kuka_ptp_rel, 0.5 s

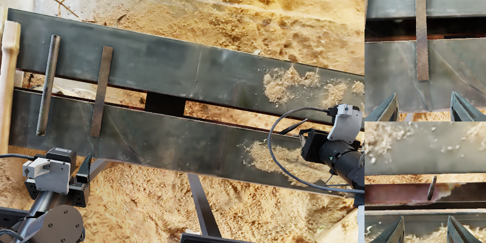R joints -26 107 77 -46 -7 -25, 365 -405 68, 26 1 -97, -1 -100 -1, 40. L joints -44 62 40 -38 -26 -36, 236 123 125, 62 0 -78, -1 -100 -1, 49. Camera 385 -50 637, -7 -7 -100, 17 -98 5

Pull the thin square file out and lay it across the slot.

R: PTP_REL {A1 0.02, A2 1.56, A3 -1.28, A4 2.65, A5 0.34, A6 0.17}
R: GRIP(39.3)
L: PTP_REL {A1 -0.01, A2 0.05, A3 -0.11, A4 0.15, A5 -0.06, A6 -0.02}
L: GRIP(49.7)
